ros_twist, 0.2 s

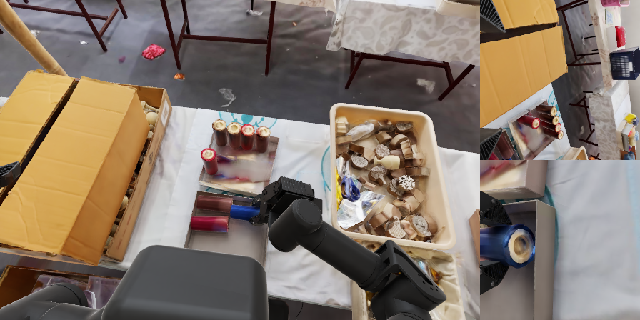R 346 -47 46, -1 36 -93, -100 -8 -2, 43. L 266 435 446, 75 -32 -58, -39 -92 1, 108. Camera 99 -52 923, 44 9 -89, 20 -98 0

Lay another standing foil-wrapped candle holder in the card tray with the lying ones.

right_twist: {linear: {x: -0.004, y: -0.018, z: -0.048}, angular: {x: 0.36, y: 0.04, z: -0.02}}
right_gripper: {position: 0.026}
left_twist: {linear: {x: 0.000, y: 0.000, z: 0.000}, angular: {x: 0.00, y: 0.00, z: 0.00}}
left_gripper: {position: 0.108}
